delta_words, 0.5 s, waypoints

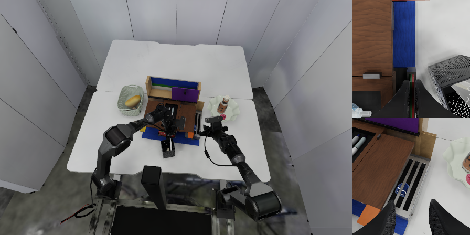R 192 835 461, -19 65 74, 97 0 24, 32. L 6 945 472, 21 98 -2, -14 1 -99, 3. Camera 1065, 2 85 52, 100 -3 0

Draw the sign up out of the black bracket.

R right 1 near 1 tipaway 0 open 1 L left 5 up 40 near 5 tipnear 1 close 3
